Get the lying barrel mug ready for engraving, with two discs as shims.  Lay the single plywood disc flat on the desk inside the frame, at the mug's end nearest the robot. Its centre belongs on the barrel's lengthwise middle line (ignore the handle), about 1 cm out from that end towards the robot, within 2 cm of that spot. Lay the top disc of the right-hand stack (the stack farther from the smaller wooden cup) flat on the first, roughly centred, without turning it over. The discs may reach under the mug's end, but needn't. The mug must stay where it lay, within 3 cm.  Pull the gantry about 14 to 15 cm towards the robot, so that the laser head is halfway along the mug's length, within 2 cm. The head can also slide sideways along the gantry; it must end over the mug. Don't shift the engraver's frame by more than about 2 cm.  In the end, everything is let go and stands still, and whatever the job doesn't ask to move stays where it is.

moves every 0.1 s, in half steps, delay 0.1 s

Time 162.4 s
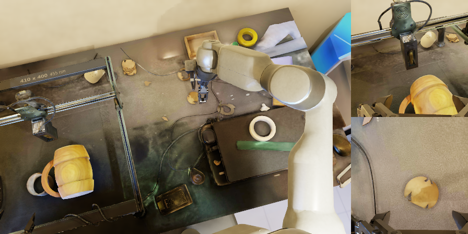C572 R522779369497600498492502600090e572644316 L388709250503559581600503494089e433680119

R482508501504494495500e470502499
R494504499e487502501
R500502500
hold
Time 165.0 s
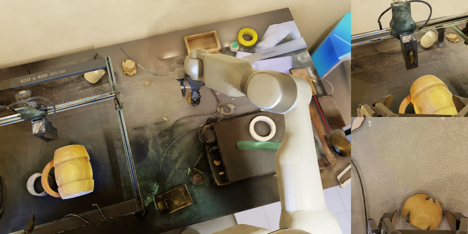C572 R517789369501600500492500600071e561650316 L388709250503559581600503494089e433680119

R498506499e489498500
R499506497e489498500
R500500500
hold
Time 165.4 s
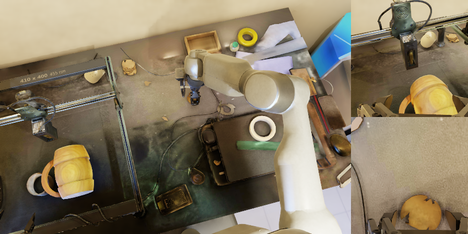C572 R517789369500600500493500600071e560650316 L388709250503559581600503494089e433680119

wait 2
R501502498500500500494
R500500500500500500494
R500500500500500500488
R500502500500500500488
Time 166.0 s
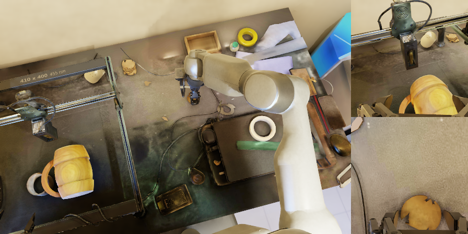C572 R516789369500600500493500600067e560650316 L388709250503559581600503494089e433680119

R502502501500500500488
R503504499500500500488
R503504499500500500488
R502504501500500500494
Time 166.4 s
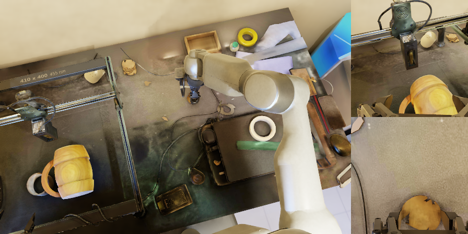C572 R516789369500600500492500600057e560650316 L388709250503559581600503494089e433680119

R502504501500500500494
R503504499500500500494
R503504499500500500504
R503458499
R503412499
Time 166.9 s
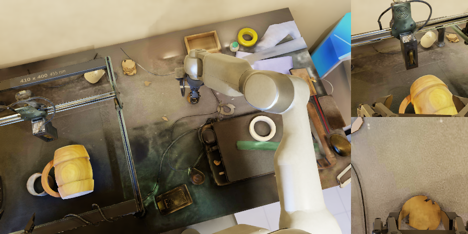C572 R516788369500600500492501600057e560648316 L388709250503559581600503494089e433680119

R488380503
R475376502
R481428498
R488474501
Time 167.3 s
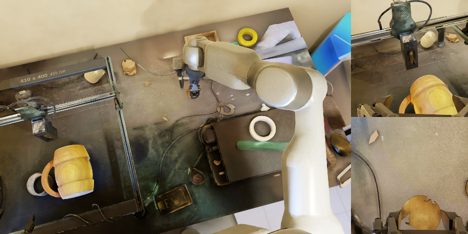C572 R514768369500600500493500600057e562635313 L388709250503559581600503494089e433680119

hold
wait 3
R495502496500498500500e497502501
R482506496500490500500e495508502
R463512494501480503500e489520504
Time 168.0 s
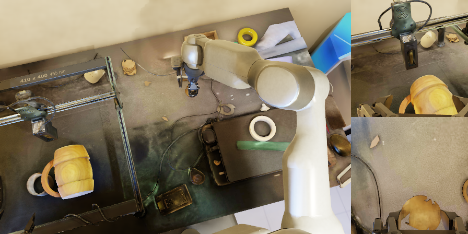C572 R513766368500600500491500600057e562634313 L388709250503559581600503494089e433680119

R443518490500472504500e486530507
R432522485500464504500e482538510
R421526480499458506500e479546508
R418530474499456506500e476552509
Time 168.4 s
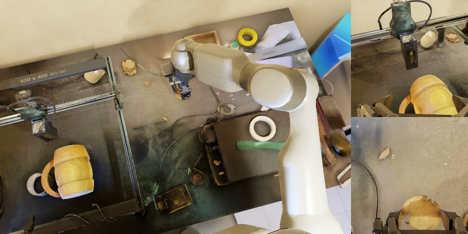C572 R504769367498600501472499596057e560639314 L388709250503559581600503494089e433680119

R420532473500454504500e475558506
R424534470498452504500e475562506
R428534470499454502500e474564504
R438534472500458500500e478562501
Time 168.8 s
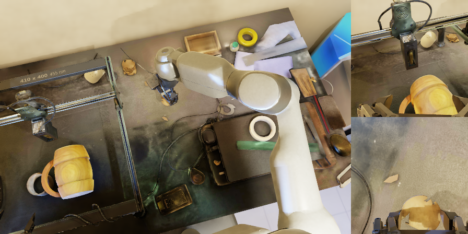C572 R487776361496600499437498578057e555651316 L388709250503559581600503494089e433680119

R446532473500460500500e478560499
R457530478500464500500e482556496
R469528481501468498500e485552495
R477526487502474496500e487546494
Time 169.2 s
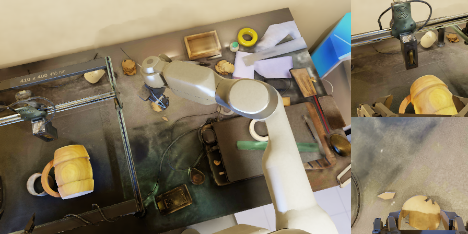C572 R477782356498600500417498556057e551662315 L388709250503559581600503494089e433680119

R483522490501480498500e489538495
R488516492501484498500e493528497
R495508498501492498500e495516498
R496502498e496508498
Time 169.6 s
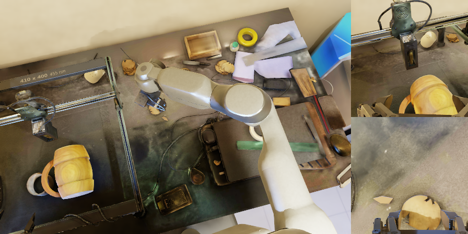C572 R475786355500600500410500544057e549669314 L388709250503559581600503494089e433680119

hold
hold
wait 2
R501506503
R501510503
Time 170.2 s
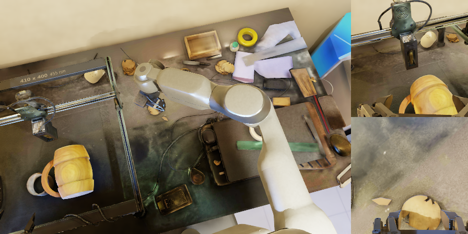C572 R474786354500600501410500544057e548670314 L388709250503559581600503494089e433680119

R499512502
R497512501
R498506499
hold
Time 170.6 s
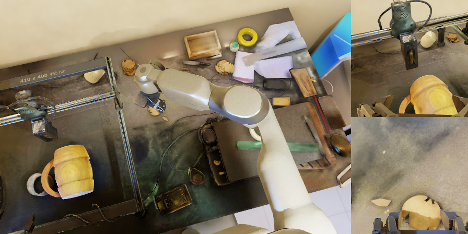C572 R475788354500600500410500544057e548671314 L388709250503559581600503494089e433680119

hold
hold
R499500502500498500514
R499500502500498500512
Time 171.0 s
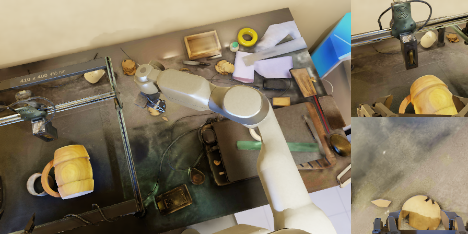C572 R475788354500600500410500544059e548671314 L388709250503559581600503494089e433680119

R499500502500500500508
hold
hold
hold
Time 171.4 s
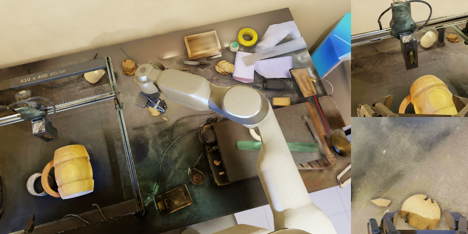C572 R474788355500600500410500543068e548670314 L388709250503559581600503494089e433680119

hold
R500456500
R500410500
R526392520492500507500
R559400535482502511500
R583408549479506512500
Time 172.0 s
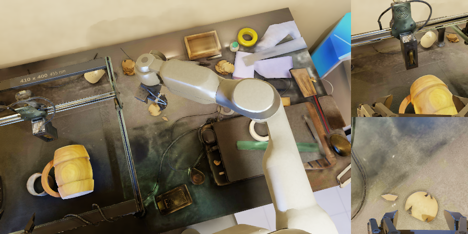C572 R477773354498600494409501542068e554663316 L388709250503559581600503494089e433680119

R581410548479504512500
R580408547479504512500
R578408546479506512500
R576410545479504512500e503438497
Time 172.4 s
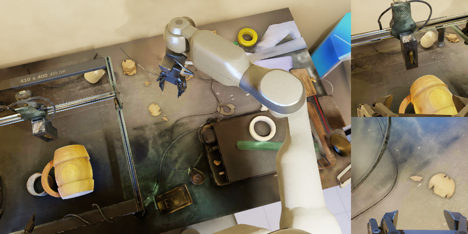C572 R494756361490597477409501542068e565658317 L388709250503559581600503494089e433680119

R574410545481504513500e458386485
R562442543493504501500
R544462540e480448491
R530482531506500492500e503482497
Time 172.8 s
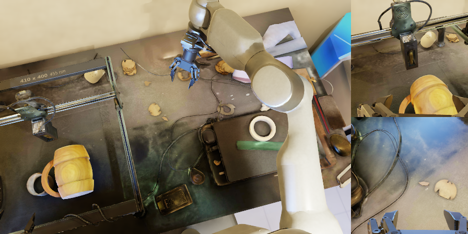C572 R503743365481592466410498544068e561646316 L388709250503559581600503494089e433680119

R506494507e517502501
Re521506503
Re521506503
Re521506503
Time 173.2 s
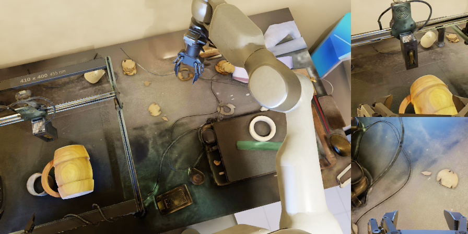C572 R505742368483593468410499544068e559644315 L388709250503559581600503494089e433680119

R501500498500500500500 L501500503e497500501
L501498512501506503500e486498507
L502496525501512507500e469494515
R501498503 L503496537500516509500e453490521
L507494547500522511500e442486531
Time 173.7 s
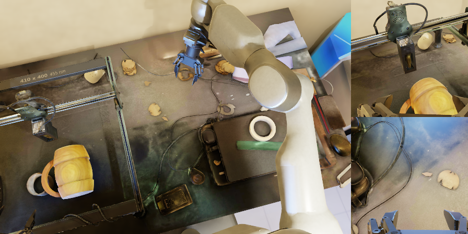C572 R505742367483593468410499543068e559643315 L389709254506558581599507488089e428679121

L511494558501528513500e429484540
L514494566500532515500e423480549
L522496573501536518500e417476561
L529496581500540520500e414474573
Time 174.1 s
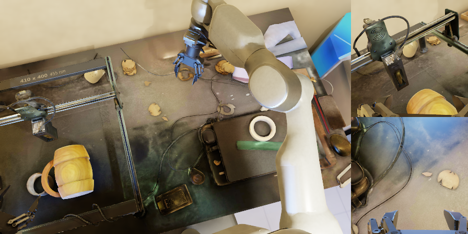C572 R505742367483593468410499544068e560643315 L392707267517559579593518467089e414676130

L539500584499544522500e413470586
L545500589500548524500e414466597
L554504588497550525500e419462610
L565508589497554525500e427460623
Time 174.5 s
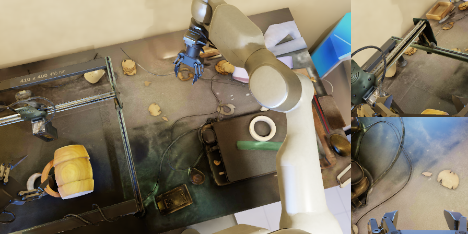C572 R505742367483593468410499544068e560643315 L401706285532563570572532438089e396669149

L572512588497556527500e435458633
L577518583496558529500e449456642
L585520580498560530500e462456647
L586524572498560530500e478454650
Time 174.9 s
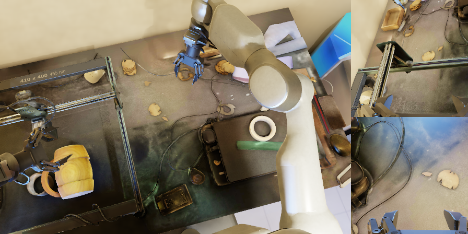C572 R505742367483593468410499544068e560643315 L417709303545573552531542415089e384660177

L588526566497560531500e492456652
L589528560496560533500e508458653
L590530554497560531500e524460651
L586534548495558531500e538462644
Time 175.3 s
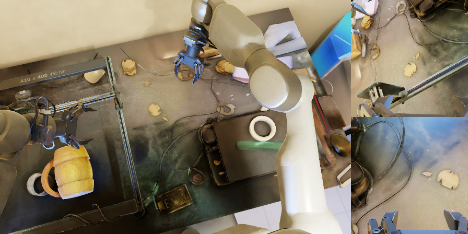C572 R505742367483593468410499544068e560643315 L434713315546583532486543411089e382652205

L582534542496556533500e549464639
L581530539498554534500e560468630
L577528535497552531500e567472618
L571524532498550530500e572476607
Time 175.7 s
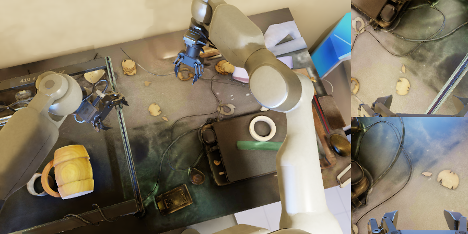C572 R505742367483593468410499544068e560643315 L455720326532594511437530429089e393644237

L564524529498544528500e574480593
L559520525499540526500e572484579
L552518521500538524500e570486569
L548514520499532522500e565490556
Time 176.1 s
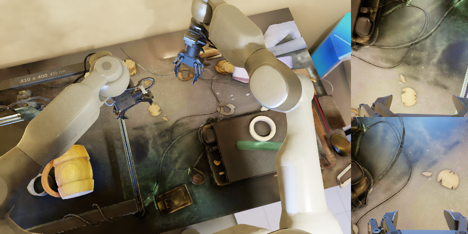C572 R505742367483593468410499544068e560643315 L469724331514599502412514454089e408639256

L539510516500526520500e556492545
L531508514501522513500e544494533
L520506509500514509500e532496521
L508504506501506507500e518498513
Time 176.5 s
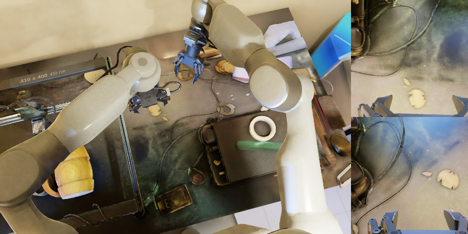C572 R505742367483593468410499544068e560643315 L477726334503600501404503472089e419638265

Le508500506
hold
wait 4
L499508508e503506503
L497530525504502500500e507518510
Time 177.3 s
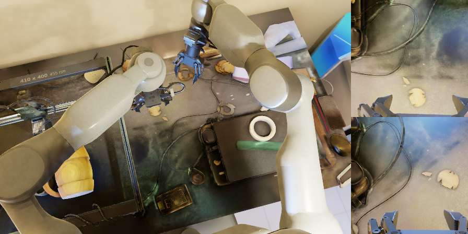C572 R505742367483593468410499544068e560643315 L478727335501600501404501473089e421638266

L495562544509502500500e510536516
L493590554509502500500e514552522
L492610560511506500500e520564524
L491622559511508500500e522572523
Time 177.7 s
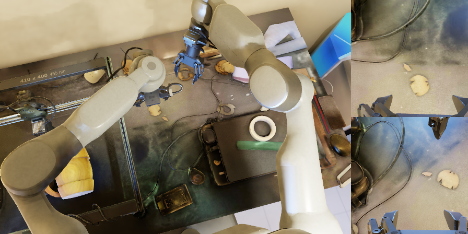C572 R505742367483593468410499544068e560643315 L476740345500600509403502476089e423646270

L491628549508510501500e523576521
L492628538508512501500e525576518
L497620525505514502500e523570513
L497604512503514503500e523562508
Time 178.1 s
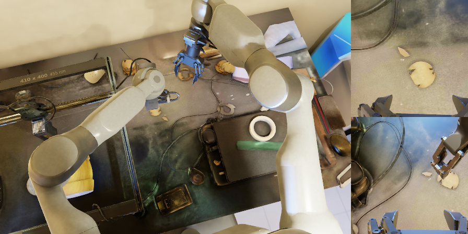C572 R505742367483593468410499544068e560643315 L475766356499599517401502485089e428660274

L502578505502512501500e517546506
L499548502500506500500e510528502
L499518502e504512500
hold
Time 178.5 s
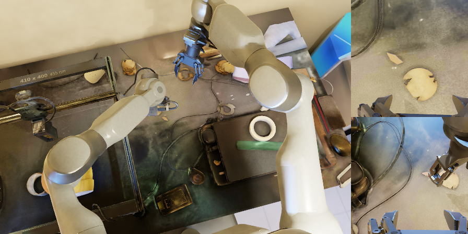C572 R505742367483593468410499544068e560643315 L474780357499598518400501492089e431669275

L504498502
L504498500
L504498500
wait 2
L503502499500500500494
L502508496500500500494
L502510496500500500488
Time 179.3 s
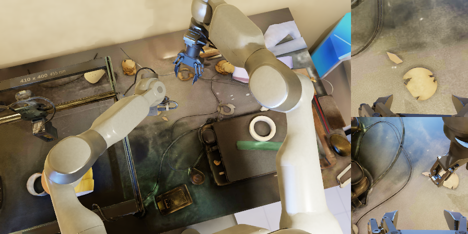C572 R505742367483593468410499544068e560643315 L474780357499598518400501492086e432669275

L502512495500498500488e506490505
L502512496500498500488e508488506
L499508497500500500491
L500508496500500500495
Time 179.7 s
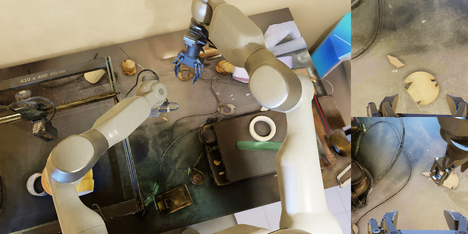C572 R505742367483593468410499544068e560643315 L475782356499598518400501491071e433669275

L500510496
L500512496500498500500
L500512496
L501512494e507494503
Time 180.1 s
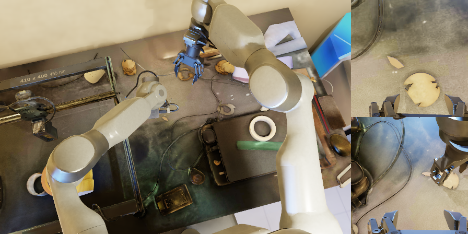C572 R505742367483593468410499544068e560643315 L475784356499598518400501491068e433669276

L500512496e507492503
L499510497499498502500
L500508496
L497508497
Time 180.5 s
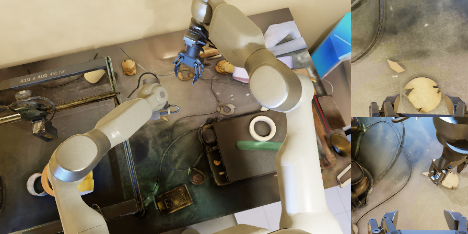C572 R505742367483593468410499544068e560643315 L476786355499598518401501490068e434669276

L497508497
L499506497
L498506499
L497506501
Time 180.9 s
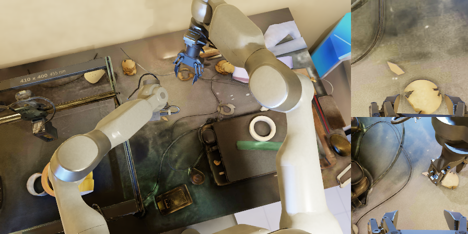C572 R505742367483593468410499544068e560643315 L476787355499598518401501489068e434670276

L498506499
L498504499
L500506500
L500506500
L500500500
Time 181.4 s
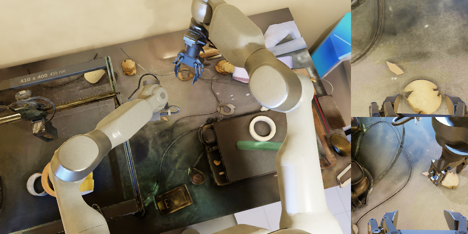C572 R505742367483593468410499544068e560643315 L475787355499598518401501489068e434670276

L500500500
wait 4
L500500500500500500494
L500500500500500500494
L500502500500500500488
L498502499500500500488
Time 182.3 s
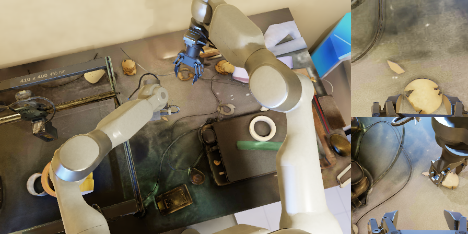C572 R505742367483593468410499544068e560643315 L476787355499598518401501489061e435670276

L496502498500500500488
L495502498500500500488
L495502498499500502488
L496502498499500502494
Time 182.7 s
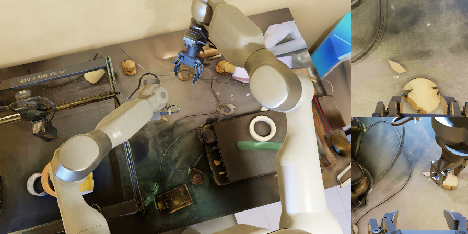C572 R505742367483593468410499544068e560643315 L476787355499598518401501489054e435670276

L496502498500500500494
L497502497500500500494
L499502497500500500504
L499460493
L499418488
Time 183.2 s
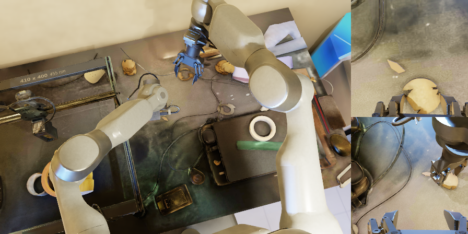C572 R505742367483593468410499544068e560643315 L476786355499598518401501489054e434669276

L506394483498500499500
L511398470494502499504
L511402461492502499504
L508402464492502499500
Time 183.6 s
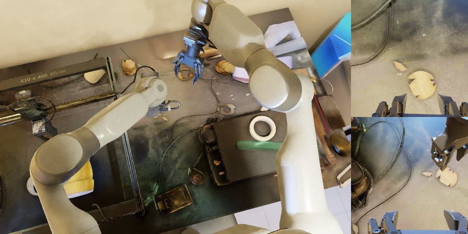C572 R505742367483593468410499544068e560643315 L476767349499599514401500488046e429658274

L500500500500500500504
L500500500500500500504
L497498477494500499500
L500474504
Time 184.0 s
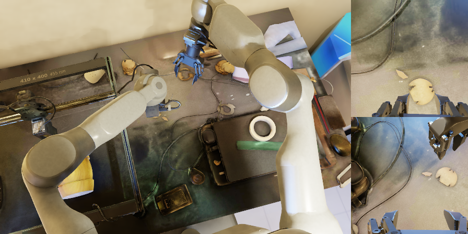C572 R505742367483593468410499544068e560643315 L476762346499599511401500489039e427653273

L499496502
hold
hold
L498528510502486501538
